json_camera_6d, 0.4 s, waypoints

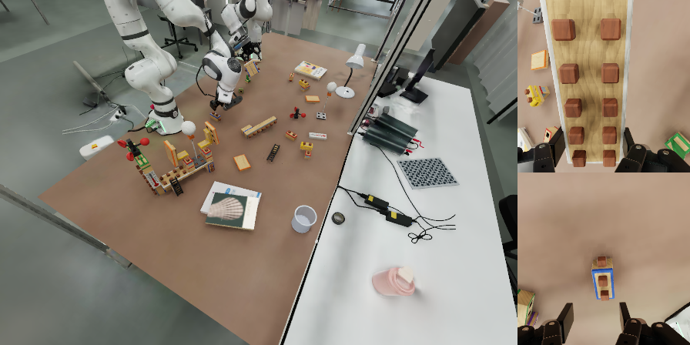R -243 -389 1220, -39 27 88, -66 59 -47, 55. L -17 -769 1434, 53 65 55, -84 34 41, 64. Camera 860, 6 -60 -80
{"right": {"position": [-0.243, -0.389, 1.220], "rotation": [0.649, 0.759, 0.055, -0.655, 0.594, -0.467], "gripper": 0.055}, "left": {"position": [-0.017, -0.769, 1.434], "rotation": [-0.082, 0.679, -0.729, -0.845, 0.341, 0.412], "gripper": 0.064}}

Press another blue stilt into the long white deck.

{"right": {"position": [-0.252, -0.370, 1.246], "rotation": [0.656, 0.745, 0.122, -0.607, 0.617, -0.501], "gripper": 0.055}, "left": {"position": [-0.016, -0.776, 1.437], "rotation": [-0.075, 0.675, -0.734, -0.844, 0.349, 0.407], "gripper": 0.024}}
